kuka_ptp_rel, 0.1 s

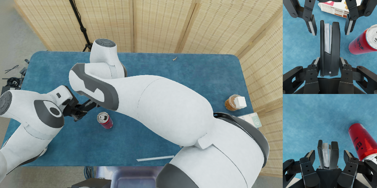R joints 27 35 16 -93 19 123 29, 459 255 148, -31 29 -91, -70 -72 1, 61. L joints 8 -12 4 -160 -43 154 50, 407 309 143, 27 -26 -93, -70 -72 0, 38. Camera 209 17 840, 40 1 -92, 9 -100 2

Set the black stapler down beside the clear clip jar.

R: PTP_REL {A1 -0.42, A2 -0.77, A3 -0.05, A4 0.78, A5 -0.06, A6 -1.74, A7 0.09}
R: GRIP(82.4)
L: PTP_REL {A1 0.51, A2 -1.02, A3 0.08, A4 -0.42, A5 0.95, A6 -0.63, A7 -0.51}
L: GRIP(0.4)
